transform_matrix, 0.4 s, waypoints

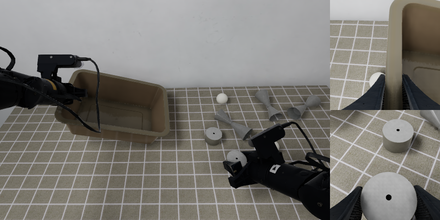R 284 -154 55, 66 34 -67, 46 -89 0, 50. L 450 301 154, 70 8 -71, 5 -100 -6, 14. Camera 17 20 535, 69 1 -72, -1 -100 -3
right matrix: 0.599 0.458 0.656 0.284 0.309 -0.889 0.339 -0.154 0.738 0.000 -0.675 0.055; gripper: 0.050
left matrix: 0.709 0.051 0.703 0.450 -0.008 -0.997 0.080 0.301 0.705 -0.062 -0.706 0.154; gripper: 0.014

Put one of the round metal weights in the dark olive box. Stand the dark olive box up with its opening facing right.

right matrix: 0.602 0.511 0.614 0.365 0.357 -0.860 0.366 -0.095 0.714 -0.001 -0.700 0.085; gripper: 0.009
left matrix: 0.669 -0.075 0.739 0.490 -0.396 -0.878 0.269 0.280 0.629 -0.473 -0.617 0.244; gripper: 0.000
